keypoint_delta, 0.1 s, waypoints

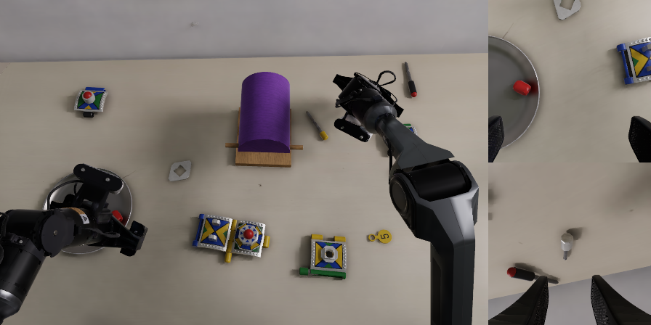R 276 808 552, 37 76 53, -82 -1 58, 34. L -247 699 215, 14 93 34, 92 0 -40, 98. Camera 872, -2 90 43, 100 3 0

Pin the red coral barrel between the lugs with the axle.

R491500491504501496496501502 L500500501504501498495501500
